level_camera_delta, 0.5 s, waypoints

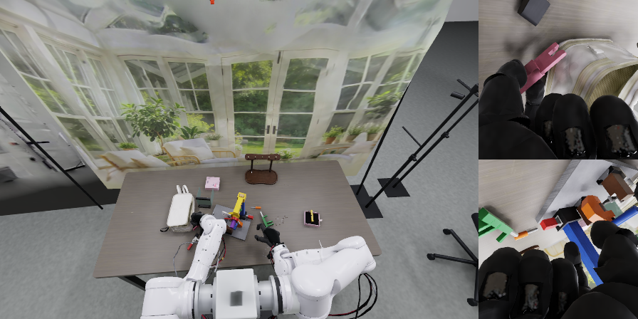R 86 1156 454, -84 47 27, -30 1 -96, 28, tips -19 -132 206, -7 -162 199, -10 -118 108, 4 -116 106, 15 -113 97. L -253 1244 541, -6 100 -7, -75 0 66, 11, tips -7 147 194, 0 152 179, -8 128 111, 4 125 96, 20 119 86. Camera 1268, -1 76 65, 100 1 0

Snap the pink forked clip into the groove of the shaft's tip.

R500500500500500500502t500500500i500501500m500500500r500500500l500500500 L511414493487522508489t500500500i500500500m500500500
